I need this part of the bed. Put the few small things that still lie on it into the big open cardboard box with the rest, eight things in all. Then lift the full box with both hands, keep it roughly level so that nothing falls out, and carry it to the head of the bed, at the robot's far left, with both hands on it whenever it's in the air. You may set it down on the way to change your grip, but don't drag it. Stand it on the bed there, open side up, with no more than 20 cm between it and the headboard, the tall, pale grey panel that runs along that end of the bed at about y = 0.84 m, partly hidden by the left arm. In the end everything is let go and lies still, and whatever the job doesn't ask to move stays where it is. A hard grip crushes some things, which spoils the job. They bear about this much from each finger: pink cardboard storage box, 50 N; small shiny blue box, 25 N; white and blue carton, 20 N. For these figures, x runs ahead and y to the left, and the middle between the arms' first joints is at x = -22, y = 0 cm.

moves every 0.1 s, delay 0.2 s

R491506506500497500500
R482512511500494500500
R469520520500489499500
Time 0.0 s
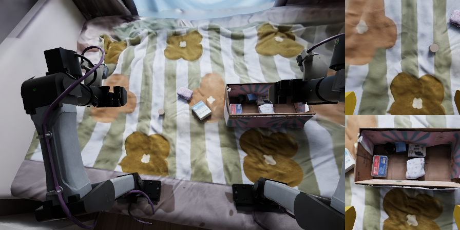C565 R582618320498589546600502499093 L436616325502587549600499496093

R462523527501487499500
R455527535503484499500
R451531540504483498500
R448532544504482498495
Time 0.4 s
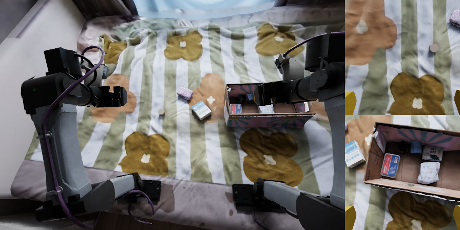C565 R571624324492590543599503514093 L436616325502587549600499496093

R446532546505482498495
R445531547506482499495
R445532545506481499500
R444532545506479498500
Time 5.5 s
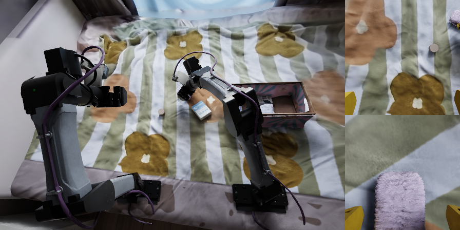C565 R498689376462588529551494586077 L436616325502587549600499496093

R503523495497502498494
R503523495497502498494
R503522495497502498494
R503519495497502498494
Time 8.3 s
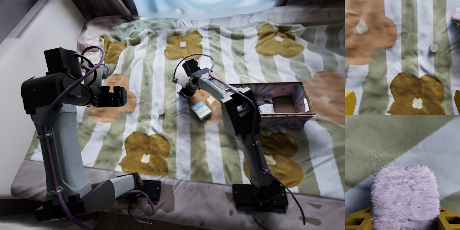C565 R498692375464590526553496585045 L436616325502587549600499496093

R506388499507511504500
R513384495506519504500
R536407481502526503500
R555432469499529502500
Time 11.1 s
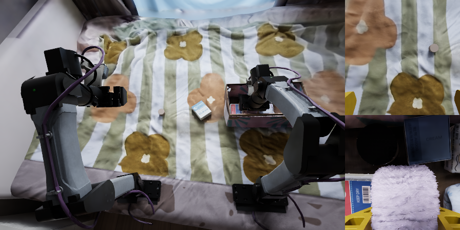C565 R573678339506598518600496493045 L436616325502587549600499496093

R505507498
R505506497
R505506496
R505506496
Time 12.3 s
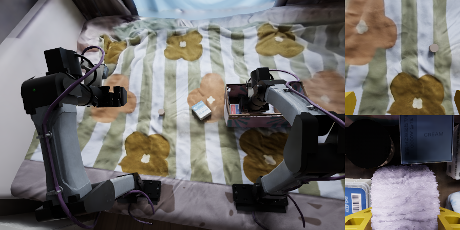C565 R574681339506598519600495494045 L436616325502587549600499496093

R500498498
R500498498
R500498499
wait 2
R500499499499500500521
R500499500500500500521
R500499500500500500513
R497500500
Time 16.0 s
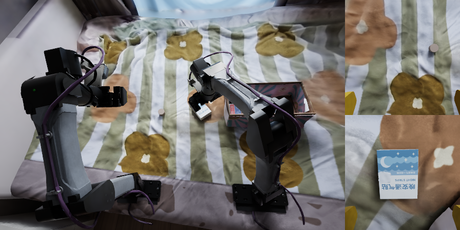C565 R521670345495599512584497554091 L436616325502587549600499496093

R495511504
R496507503
R498502502
R499499501
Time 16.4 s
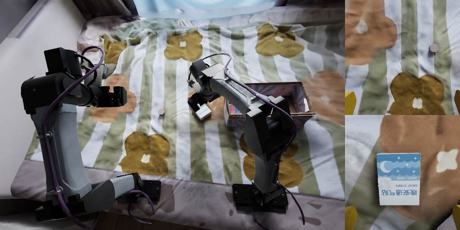C565 R520674346494599512584498554091 L436616325502587549600499496093

hold
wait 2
R499509500
R498519499501501500500
R497530498
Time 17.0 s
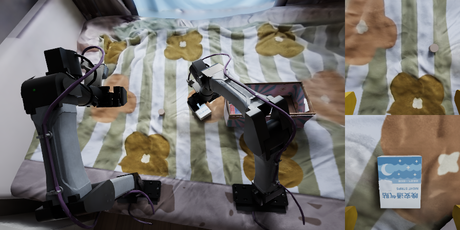C565 R520674346493599512584499554091 L436616325502587549600499496093

R498536497
R496532500
R495529502
R495524502
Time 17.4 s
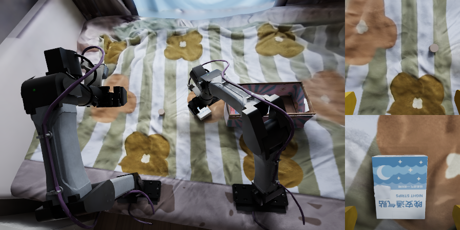C565 R520682345494599511584499554091 L436616325502587549600499496093

R496521502
R497517501
R498515500
R499510499501501500495
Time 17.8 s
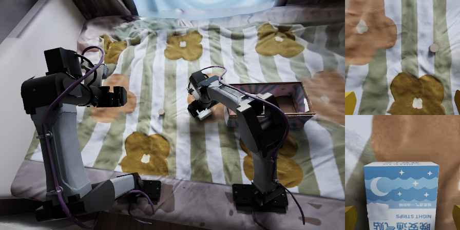C565 R519689346493599512584499554091 L436616325502587549600499496093

R499507499501501499495
R499505498500501499495
R499504498500501499495
R500504497500501499495
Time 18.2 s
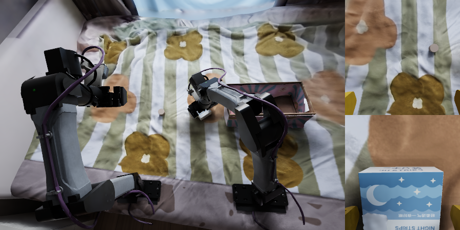C565 R519691346493599514584499554086 L436616325502587549600499496093

R500504497500501499495
R501504497500501499495
R501502498500501499495
R501501500500501499495
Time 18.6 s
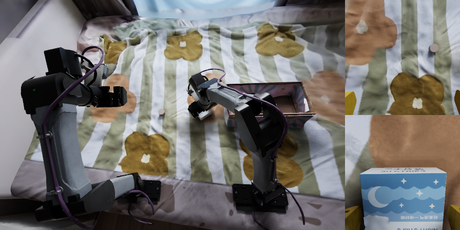C565 R519692346493599514584499554079 L436616325502587549600499496093

R501500501500500499495
R501500501500500499495
R501500500500500499495
R500499501500500500495
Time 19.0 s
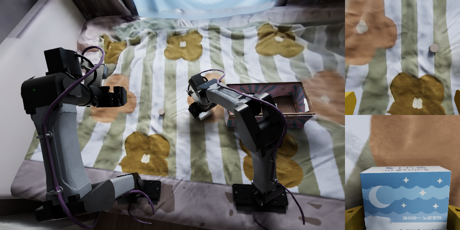C565 R519692346493599513585499553072 L436616325502587549600499496093

R500499501500500500495
R500499501500500500495
R501499501500500500495
R500499501500500500495
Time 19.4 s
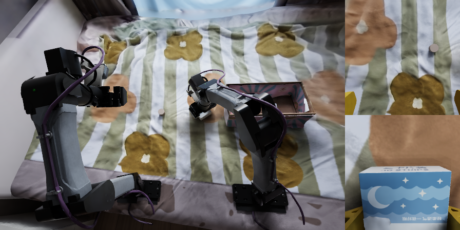C565 R519693345493599513585499553065 L436616325502587549600499496093

R500499501500500500495
R500499501500500500495
R500499501500500500509
hold
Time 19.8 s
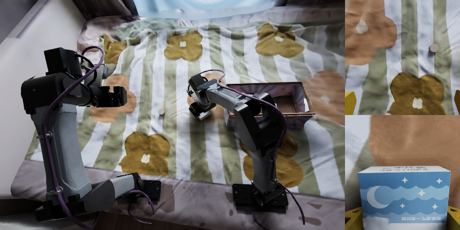C565 R519693345493599513585499553064 L436616325502587549600499496093

hold
hold
R500499502
R500499501
hold
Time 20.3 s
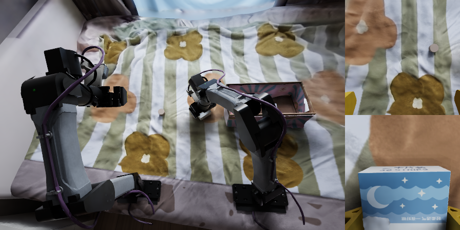C565 R518693346493599513585499553065 L436616325502587549600499496093

hold
R500487501
R500475501501500500500
R500456501502500501500
R501442498503500501500
R503424496504500501500
R503407496505500502500
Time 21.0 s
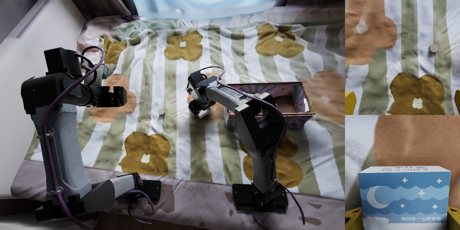C565 R518688347493599513585499553065 L436616325502587549600499496093

R503397496506500503500
R505398492505500502500
R520407485503502501500
R533416480501503500500
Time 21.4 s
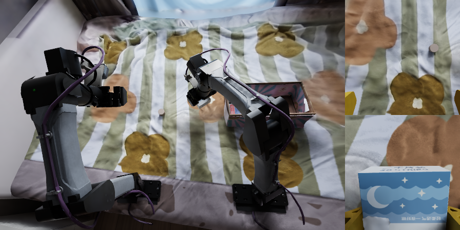C565 R516665351489597520585499553065 L436616325502587549600499496093

R557439476500512499500
R576455477501521499500
R589472477501528498500
R590483478502531498500
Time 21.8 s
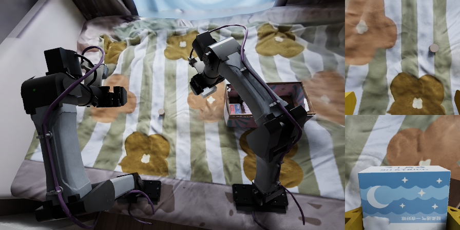C565 R523643349489597524588498548065 L436616325502587549600499496093

R584490482502531498500
R580493485502531498500
R571501490503527498500
R565511490502524498500
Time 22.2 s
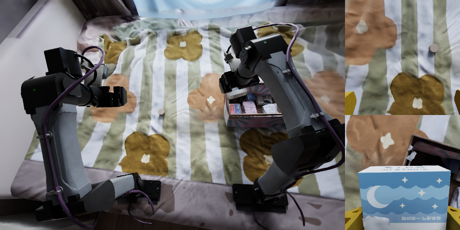C565 R551639343499597523598497519065 L436616325502587549600499496093

R547525491502516498500
R532534495502508498500
R516538500503503499500
R508536504504501499500
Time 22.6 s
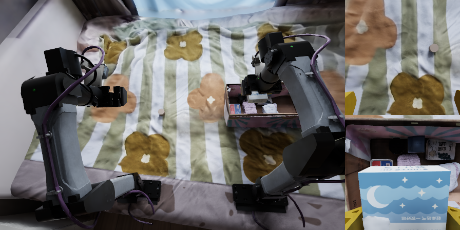C565 R570647339505598517600495495065 L436616325502587549600499496093

R505531506505500499500
R504530507505500499500
R504529506505500499500
R504529505504500499500
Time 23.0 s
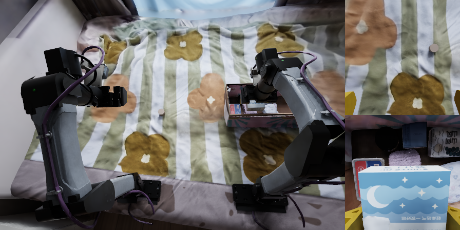C565 R572661337506599514600495494065 L436616325502587549600499496093

R504527504503500499500
R504525504503500499500
R504521503
R504517502
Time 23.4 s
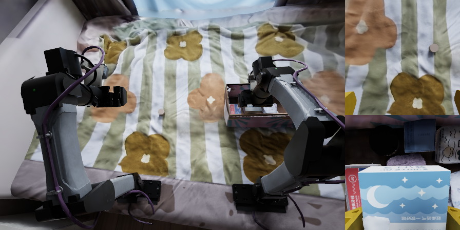C565 R572669338506599515600495494065 L436616325502587549600499496093

R504511501
R504507500
R504506498
R504505497
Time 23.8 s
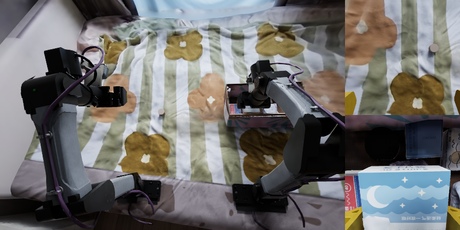C565 R572673339506598517600495493065 L436616325502587549600499496093

R504505497
R504505496
R504504497
R504501499
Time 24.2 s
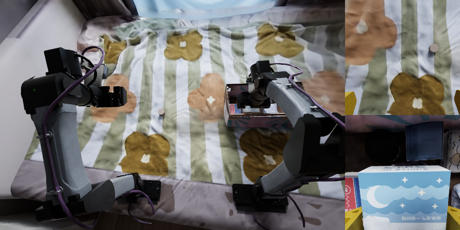C565 R572674339506598517600495493065 L436616325502587549600499496093

R503498501
R501497501
R500498500
R500498500
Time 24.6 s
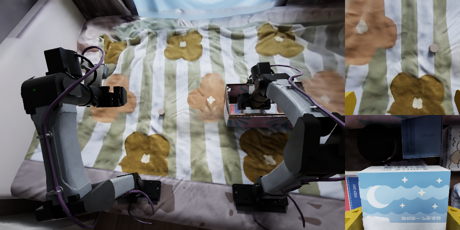C565 R573675339506598517600495493065 L436616325502587549600499496093

R500498499
R500498499
R499498499
R499497500
R500497500
R500497500
R500497500501500500514
R500497500501500500513
R499498500500500500507
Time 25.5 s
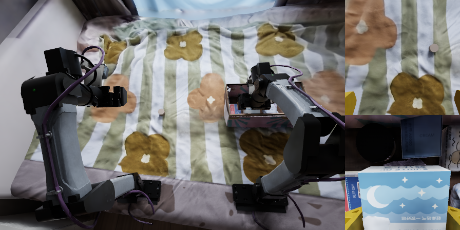C565 R573675339507598517600494493067 L436616325502587549600499496093

hold
hold
hold
R500488500
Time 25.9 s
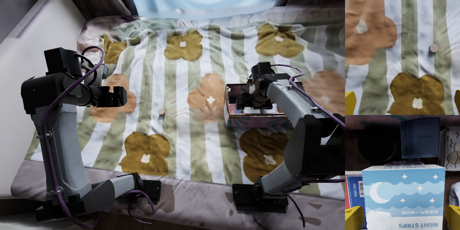C565 R573674339507598518600494493077 L436616325502587549600499496093

R500476500
R499456502
R498439502
R484431498501499500500
R469431493
R445453488499494501500
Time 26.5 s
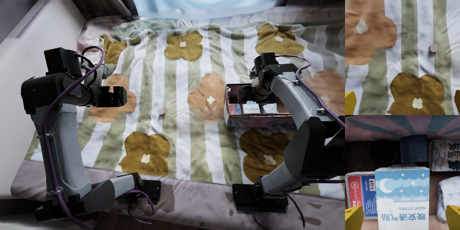C565 R573662342507598520600494493077 L436616325502587549600499496093

R428474486500490503500
R422495485501488503495
R422499491504488503495
R423498496506488504495
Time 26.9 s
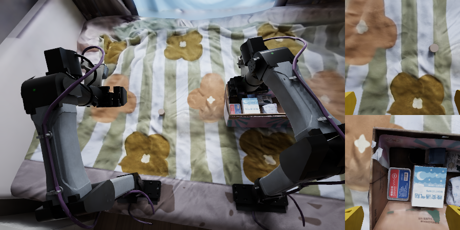C565 R555647342504597525600495505076 L436616325502587549600499496093

R422499502509488505500
R419499508510489505500
R416500512511488505500
R413502515511488506495
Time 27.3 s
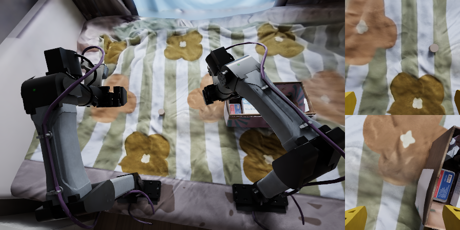C565 R530647337496596529597497524071 L436616325502587549600499496093

R413503515511488506495
R413501514511488506495
R411500514511487506500
R412507512511486506500
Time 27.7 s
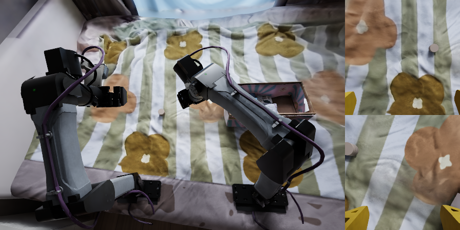C565 R504647338487592536591497541066 L436616325502587549600499496093

R414516511511486506500
R432538510510487504500
R447555511510487504500
R467562511507492503500
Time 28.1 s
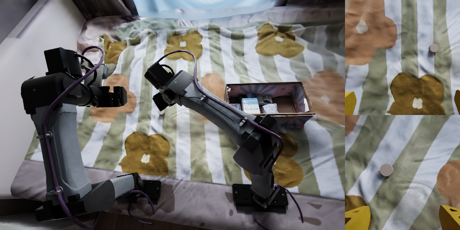C565 R479649340477588542584497554064 L436616325502587549600499496093

R479564511505495503500
R482552511505497504500
R484543511504498504500
R484528510504499504500
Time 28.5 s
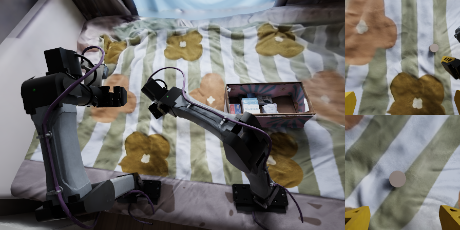C565 R473666340474586543579494561064 L436616325502587549600499496093

R486519509503499503500
R490515506
R492515504
R494517503
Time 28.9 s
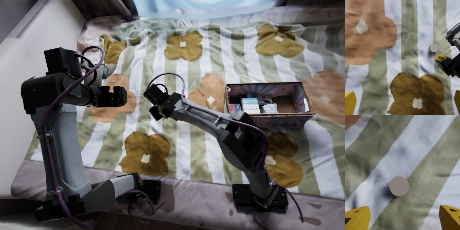C565 R470671342471584545579495561064 L436616325502587549600499496093

R494517503
R496516502
R497512500
R498505499
